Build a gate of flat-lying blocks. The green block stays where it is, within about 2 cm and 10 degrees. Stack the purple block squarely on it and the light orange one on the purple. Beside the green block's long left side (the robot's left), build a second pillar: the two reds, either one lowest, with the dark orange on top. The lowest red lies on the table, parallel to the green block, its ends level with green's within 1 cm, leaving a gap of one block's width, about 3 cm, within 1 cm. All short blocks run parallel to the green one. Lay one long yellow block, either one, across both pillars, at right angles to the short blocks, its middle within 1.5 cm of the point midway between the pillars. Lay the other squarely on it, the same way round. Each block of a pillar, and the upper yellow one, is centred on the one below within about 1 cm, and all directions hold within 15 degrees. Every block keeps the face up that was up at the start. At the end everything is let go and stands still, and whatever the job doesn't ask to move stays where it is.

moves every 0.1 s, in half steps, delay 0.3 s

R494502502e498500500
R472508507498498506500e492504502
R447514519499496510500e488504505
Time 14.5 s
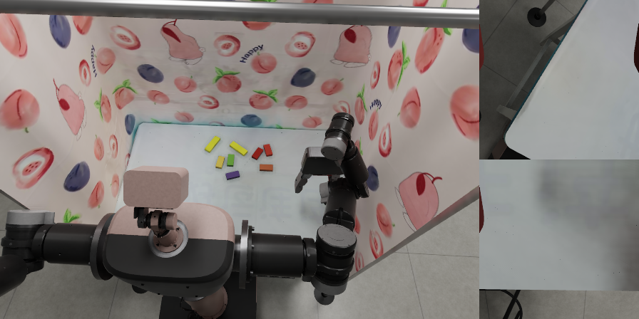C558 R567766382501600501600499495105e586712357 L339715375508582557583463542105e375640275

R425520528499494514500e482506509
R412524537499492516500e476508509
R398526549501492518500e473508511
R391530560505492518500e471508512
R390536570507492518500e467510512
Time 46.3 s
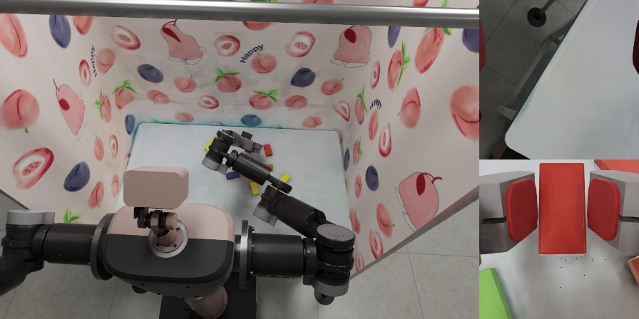C558 R508786446524584550589502454029e526720358 L339715375508582557583463542105e375640275

hold
R452512501500484502500e496508496
R343542492502450508500e491530482
R266560462505430514500e489546473
R305546448503444514500e491538476
R420520470500476506500e497518488
R488504493
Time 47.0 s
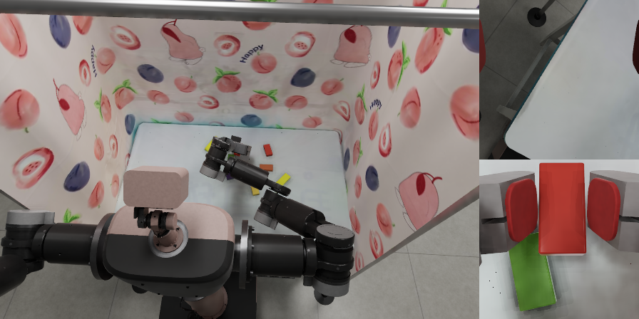C558 R487792445508584554597506476029e525723356 L339715375508582557583463542105e375640275

hold
hold
hold
R500506500
R500508500
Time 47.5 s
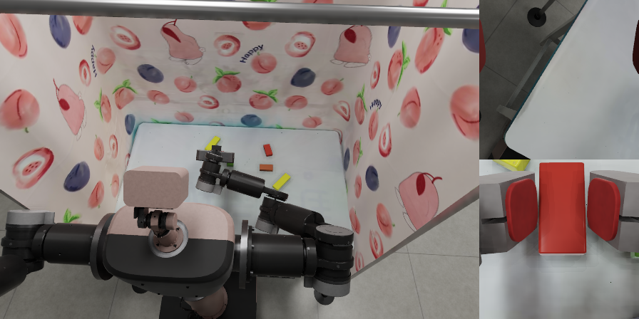C558 R468796439494583555599511495029e524728353 L339715375508582557583463542105e375640275

R500510500
R500508500e487512485
R500506500e487514483
R498508496
R500506498
R500506500
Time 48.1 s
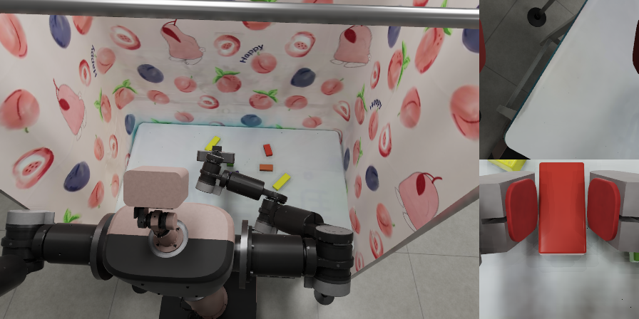C558 R469798440494583556599511495029e524729352 L339715375508582557583463542105e375640275

R500506500
R500504500
R498504500e491506490
R498504500e491506490
R498506496
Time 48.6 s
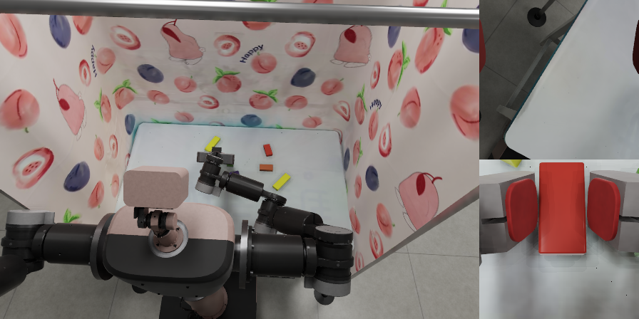C558 R468799439494583555599511495029e523730350 L339715375508582557583463542105e375640275

R500504500
R500504500
R500504500
R500506500
hold
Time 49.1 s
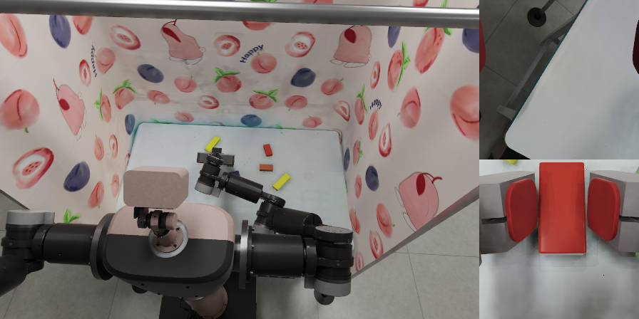C558 R468801439494583555599511495029e522731349 L339715375508582557583463542105e375640275

hold
hold
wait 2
R500496500500500500521
R500496500500500500521e502494504 Le500500500
R498494500500500500506
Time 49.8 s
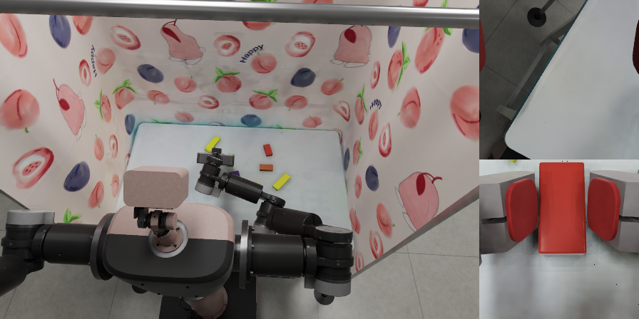C558 R468801439494583555599511495029e522731349 L339715375508582557583463542105e375640275

R500490500
R500490500
R498494500e500496504 Le500500500
R500478500
R500480502e502490508 Le500500500
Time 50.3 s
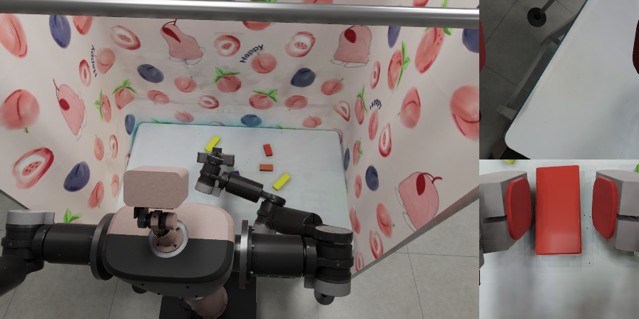C558 R469801439494583555599511494045e522731350 L339715375508582557583463542105e375640275

R498474502
R539452510496490496500
R575438518492480494500
R587432525494480496500
R590432527494480494500
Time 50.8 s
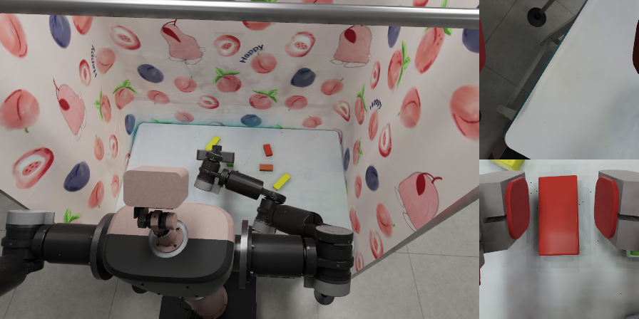C558 R470795439494584554599510496047e524728352 L339715375508582557583463542105e375640275

R551462517496490496500
R512488507
hold
hold
hold
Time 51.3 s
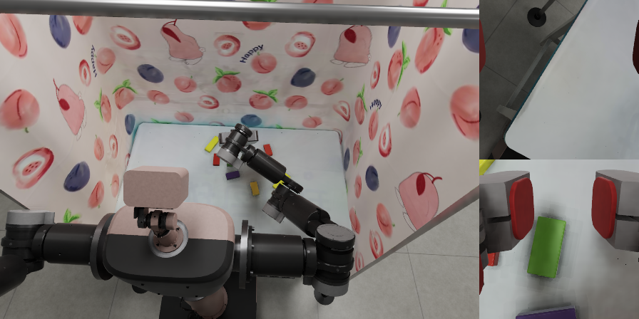C558 R488781444490587548599506510045e536722360 L339715375508582557583463542105e375640275

hold
hold
hold
hold
hold
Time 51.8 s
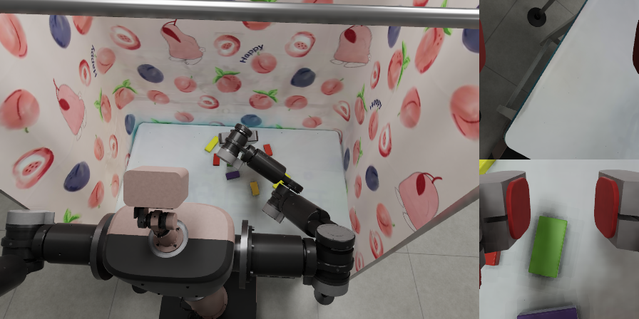C558 R488781444490587548599506510047e536722360 L339715375508582557583463542105e375640275

hold
hold
hold
hold
hold
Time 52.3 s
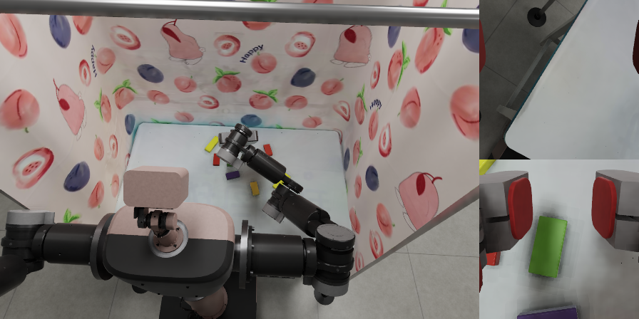C558 R488781444490587548599506510045e536722360 L339715375508582557583463542105e375640275

hold
hold
hold
hold
hold
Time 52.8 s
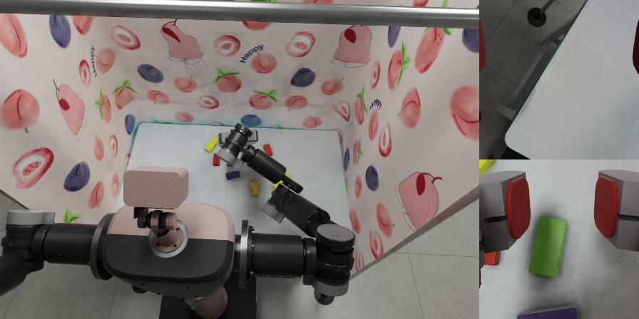C558 R488781444490587548599506510047e536722360 L339715375508582557583463542105e375640275

hold
hold
hold
hold
hold
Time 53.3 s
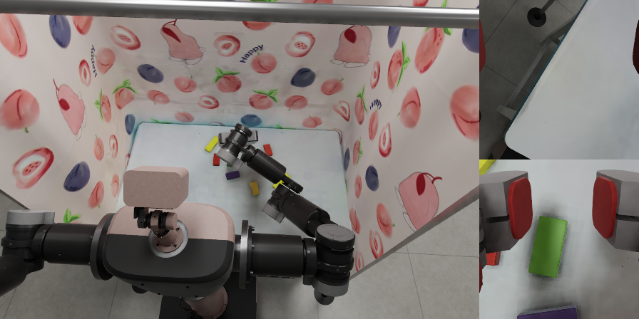C558 R488781444490587548599506510045e536722360 L339715375508582557583463542105e375640275

hold
R514512505e514510499
R555538519500494502500e550532497
R608564532502488500500e591554487
R646568536506488498500e615560476
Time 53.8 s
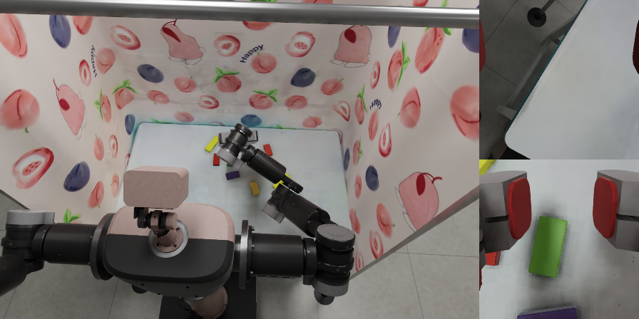C558 R488781444490587548599506510047e538723360 L339715375508582557583463542105e375640275

R664556533510490495500e620552466
R648536526510492491500e602536465
R599518515508494492500e565518475
R540506506e525508489
R510502499
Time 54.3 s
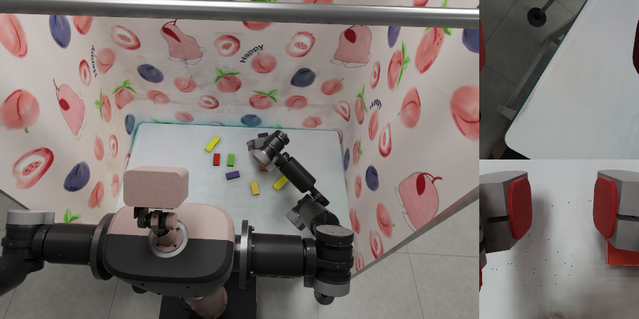C558 R520795452487585551598502522045e560735355 L339715375508582557583463542105e375640275

hold
hold
hold
hold
hold
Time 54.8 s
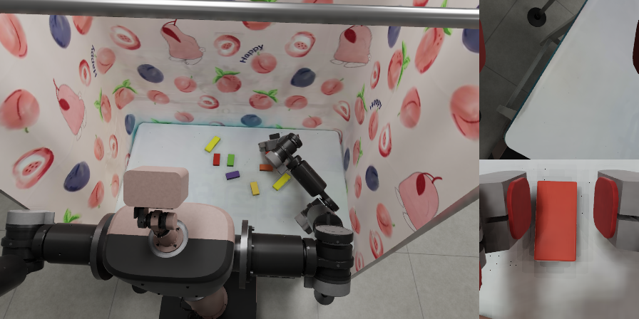C558 R529797454488584553597500523047e567737352 L339715375508582557583463542105e375640275

hold
hold
hold
hold
hold
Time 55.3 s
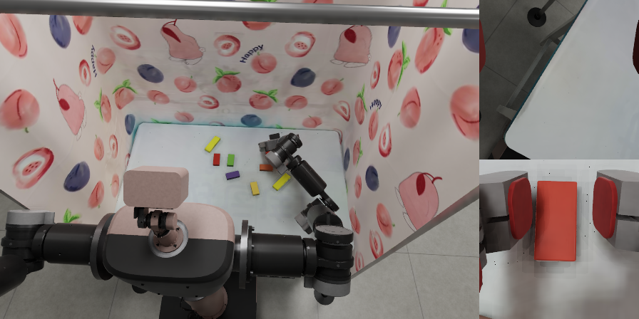C558 R529797454488584553597500523045e567737352 L339715375508582557583463542105e375640275

hold
hold
hold
hold
hold
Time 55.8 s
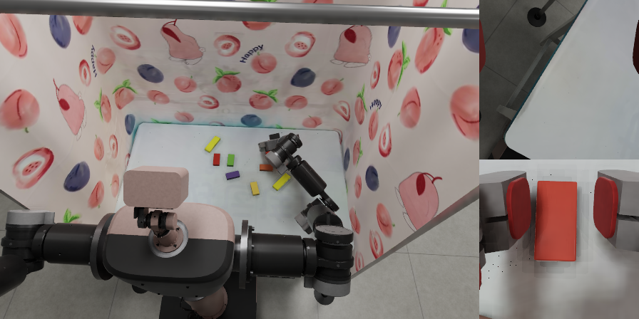C558 R529797454488584553597500523047e567737352 L339715375508582557583463542105e375640275

hold
hold
hold
hold
hold
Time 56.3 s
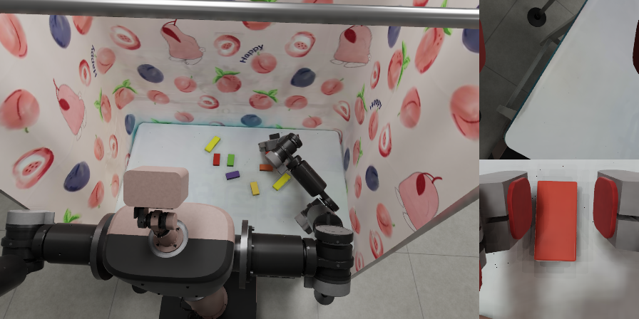C558 R529797454488584553597500523045e567737352 L339715375508582557583463542105e375640275

hold
hold
R500500500500500500505
hold
hold
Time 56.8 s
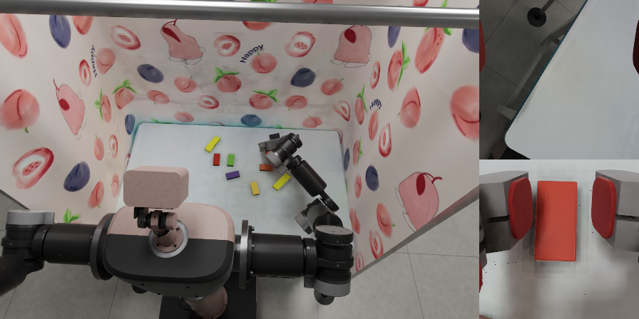C558 R529797454488584553597500523046e567737352 L339715375508582557583463542105e375640275

hold
hold
hold
hold
R498506500500500500506
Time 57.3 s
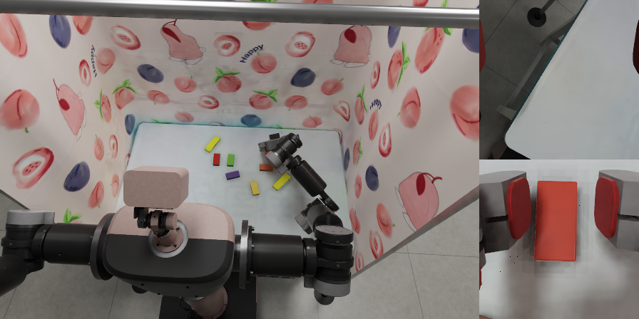C558 R529797454488584553597500523046e567737352 L339715375508582557583463542105e375640275

R498510500
R500508500
R500508500e520490503
R498508500e524488505
R504506500
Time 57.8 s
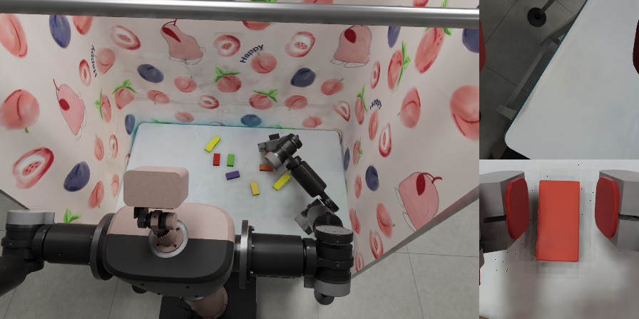C558 R528797454487584553597500523050e568737352 L339715375508582557583463542105e375640275

R500506500
R500506500
R500506500
R500504500e512492503
R500504498e514490503
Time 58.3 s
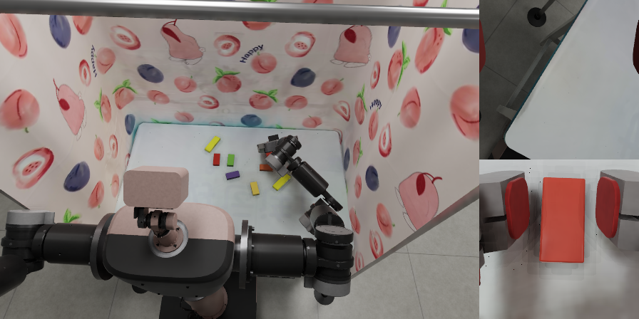C558 R528799454487584553597500523048e570736352 L339715375508582557583463542105e375640275

R502504500
R500504500
R500504500
R500504500
R498504500
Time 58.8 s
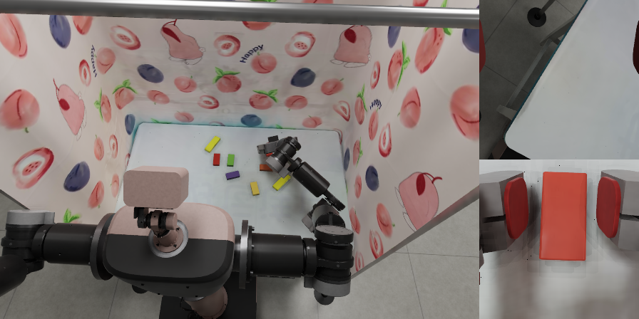C558 R528800454487584553597500523050e572736352 L339715375508582557583463542105e375640275

R498504500
R500506500
Re510492503
Re510492503
hold
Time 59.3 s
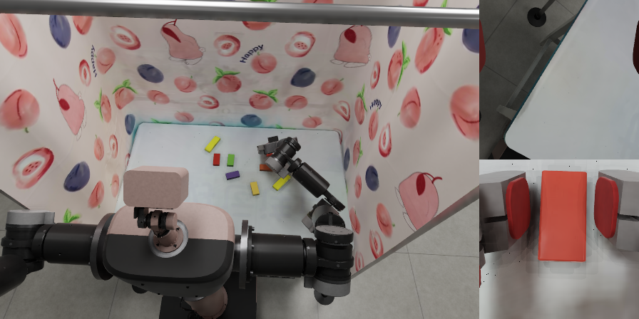C558 R528801454487584553597500523048e572736352 L339715375508582557583463542105e375640275

hold
hold
R500500500500500500480
R500500500500500500480
R500500500500500500506
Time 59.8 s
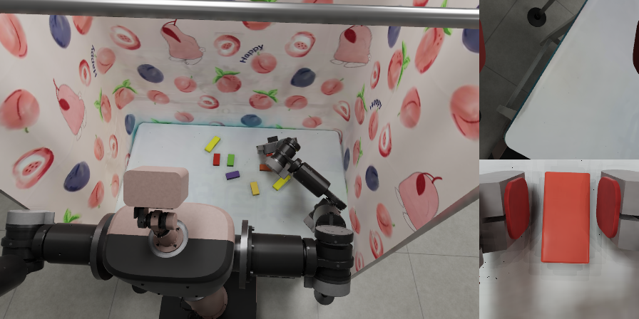C558 R527801454487583554597500523049e573735352 L339715375508582557583463542105e375640275

hold
hold
R500500500500500500505
hold
hold
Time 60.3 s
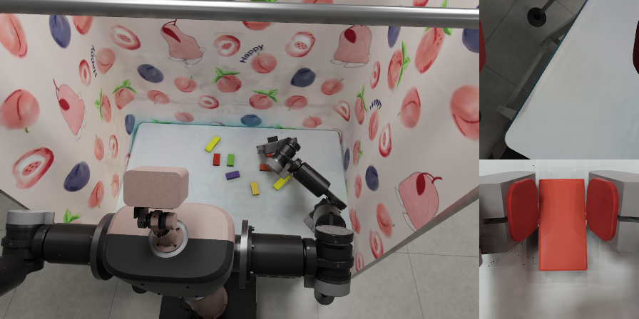C558 R527801454487583554597500523028e573735352 L339715375508582557583463542105e375640275

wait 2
R500472502
R500444502
R462432496500510504500
R423430488500518508500
R409432485500518508500
R409434485500518506500
R442458493500508504500
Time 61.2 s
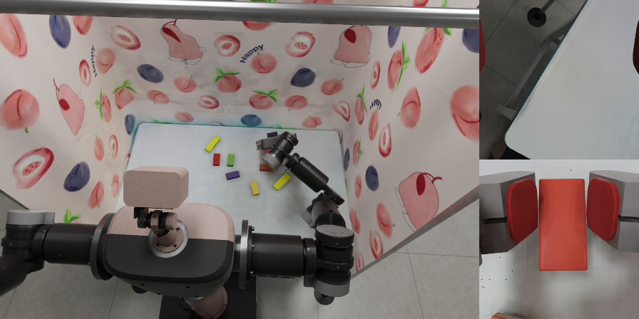C558 R524792453490584553599502517029e569731356 L339715375508582557583463542105e375640275

R482488499e478500501
Re492506496
hold
hold
hold
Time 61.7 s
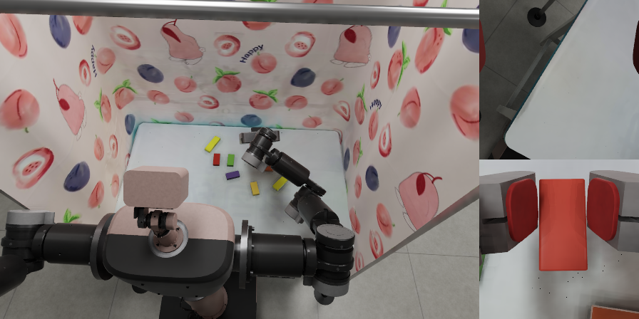C558 R509781450491583554600505508029e555727360 L339715375508582557583463542105e375640275

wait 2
R488508499500502500500e490502499
R458526492496506502500e468502498
R421546484494512506500e442502497
R391552478494514506500e421500492
R378548472498514506500e409494487
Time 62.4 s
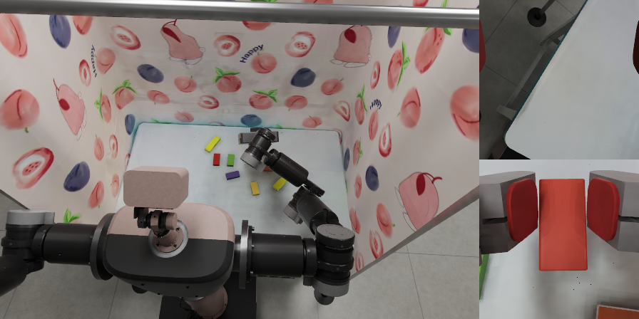C558 R507782450492584554600506506029e552727360 L339715375508582557583463542105e375640275

R378536472502512506500e411492483
R391522476502510506500e419484480
R413508481504508504500e433482482
R449500487504504502500e461490488
R480500495e486496495
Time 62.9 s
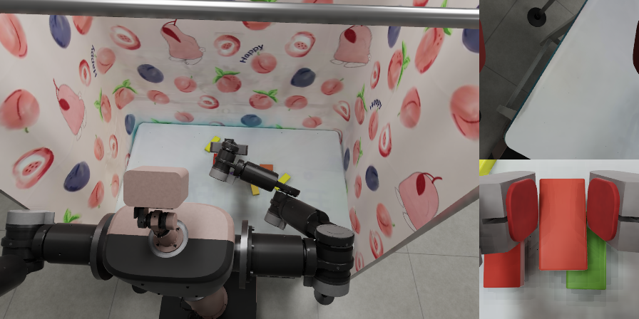C558 R478794444494584554599512492029e533727357 L339715375508582557583463542105e375640275

hold
hold
hold
hold
R500502500
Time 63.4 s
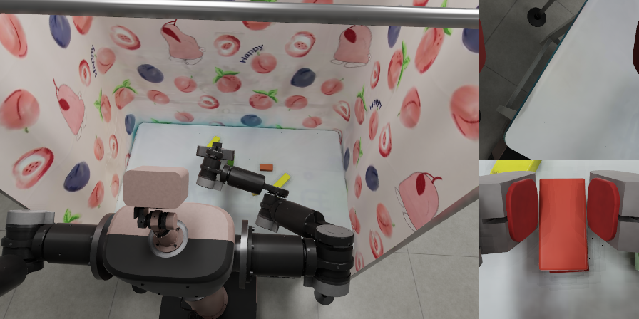C558 R468795442493583556598514490029e524725355 L339715375508582557583463542105e375640275

R502504500
R500504500
R500504500e487512485
R500506500e485516483
R498506498
R500504498
R500504500
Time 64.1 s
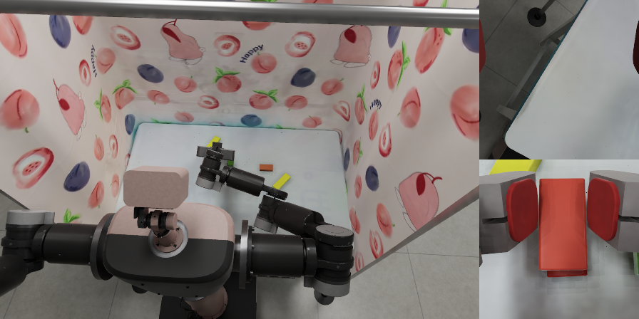C558 R468795443494582556599514491029e524726354 L339715375508582557583463542105e375640275

R500506500
R498506500
R500504500
R500504500
hold
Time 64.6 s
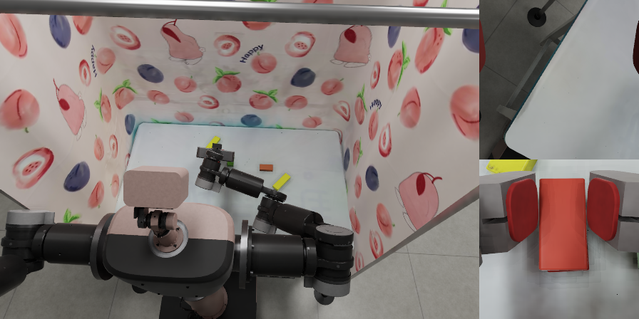C558 R468797442494583556599514491029e523727353 L339715375508582557583463542105e375640275

hold
hold
hold
R500498500500500500527
R500496500500500500527
R498492500500500500507
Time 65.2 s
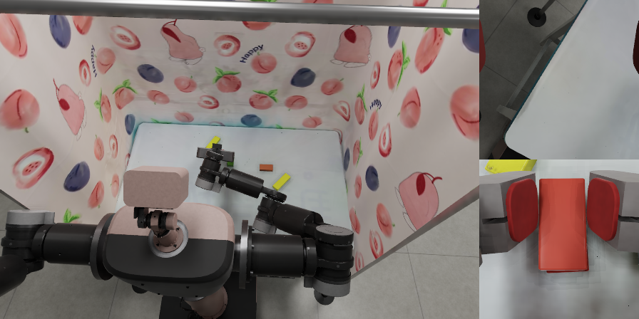C558 R468797442494583556599514491029e523727352 L339715375508582557583463542105e375640275

R500494500e500496502 Le500500500
R500494500
R500496500e502496504 Le500500500
R500460500
R502460502e501480512 Le500500500
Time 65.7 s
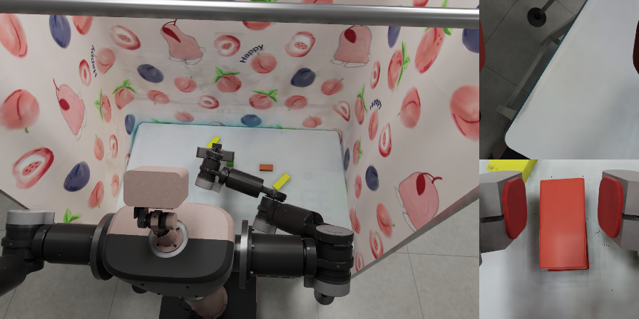C558 R468797442494583556599514490052e523726353 L339715375508582557583463542105e375640275

R496486502e507486512 Le500500500
R500462500
R502462502e501480510 Le500500500
R496450502
R500462500e501476510 Le500500500
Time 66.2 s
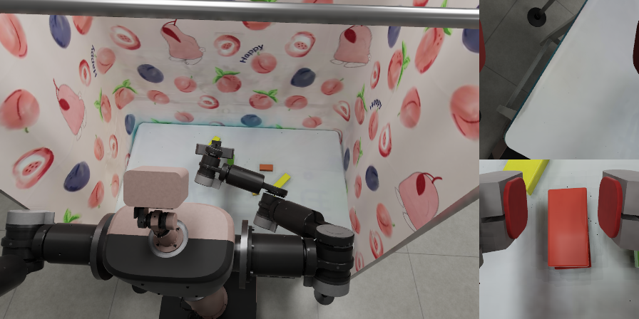C558 R469790442494583555599514490051e523723355 L339715375508582557583463542105e375640275

R500450502
R502462500e501474510 Le500500500
R500450502
R498462500e498470508 Le500500500
R498486502e506482508 Le500500500
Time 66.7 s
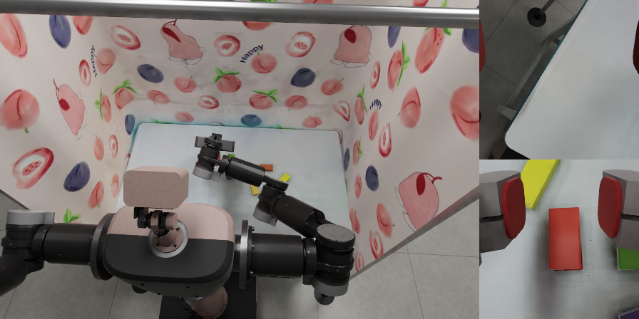C558 R469779442494583555599514490053e523716358 L339715375508582557583463542105e375640275

R500460500
R500462500
R498486502
hold
hold
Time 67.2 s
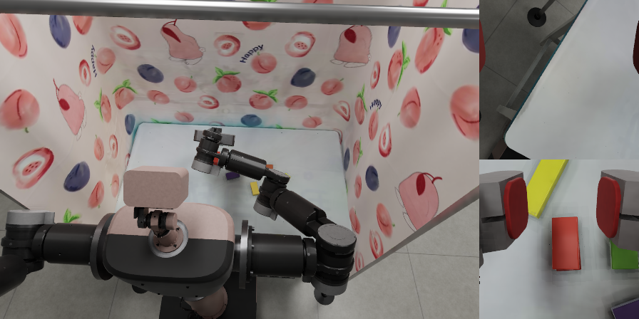C558 R469769442494583556599513490051e523709360 L339715375508582557583463542105e375640275

hold
hold
hold
hold
hold
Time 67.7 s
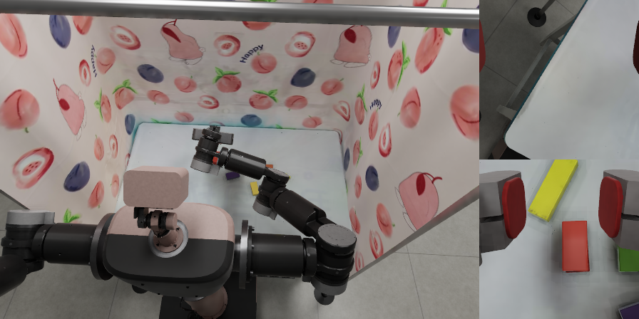C558 R468768442493583556599514491052e523708360 L339715375508582557583463542105e375640275

hold
hold
hold
hold
hold
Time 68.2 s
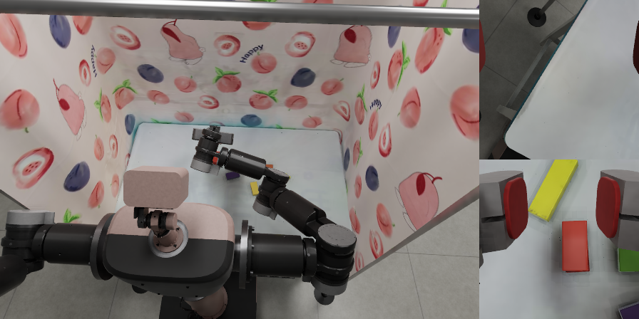C558 R468768442493583556599514491052e523708360 L339715375508582557583463542105e375640275

hold
hold
hold
hold
hold
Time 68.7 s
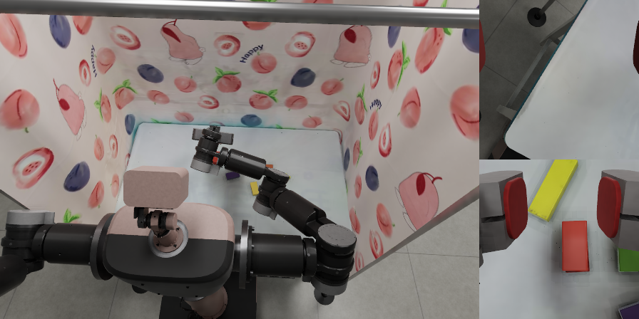C558 R468768442493583556599514491051e523708360 L339715375508582557583463542105e375640275

hold
hold
hold
hold
hold
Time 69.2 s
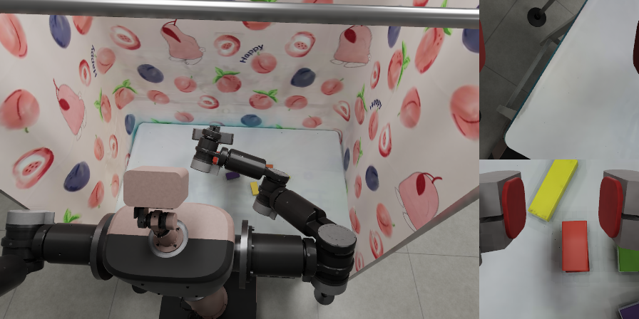C558 R468768442493583556599514491053e523708360 L339715375508582557583463542105e375640275

hold
hold
hold
R510512497494506502500e504502502
R539544488483520511500e518504507
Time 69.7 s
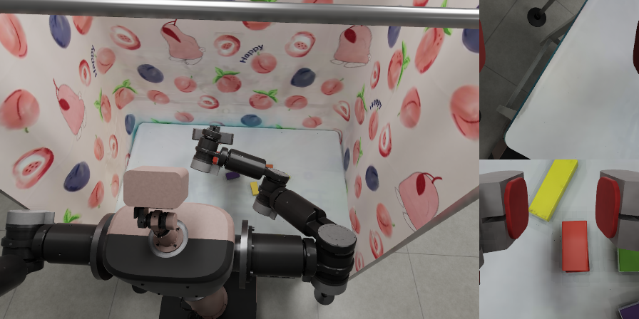C558 R468768442493583556599514491052e523708360 L339715375508582557583463542105e375640275

R571580472467536520500e541512514
R590600455451552527500e553512517
R589600439444564535500e563510517
R576582430442572541500e575516516
R554552429440576545500e579512512
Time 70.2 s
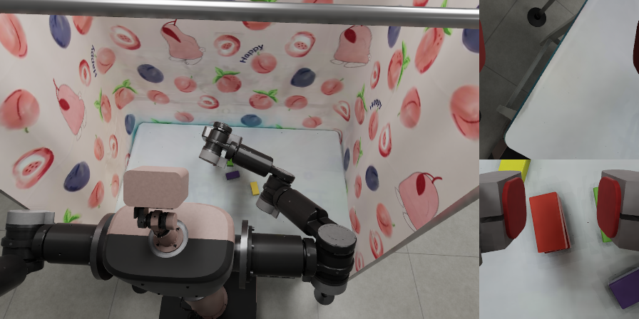C558 R478781437494591540592521467051e529710362 L339715375508582557583463542105e375640275

R529520442444574547500e577508508
R510490461450568547500e572508502
R501470478458558540500e560504499
R498464492472542532500e546504498
R498476498483524519500e530506496
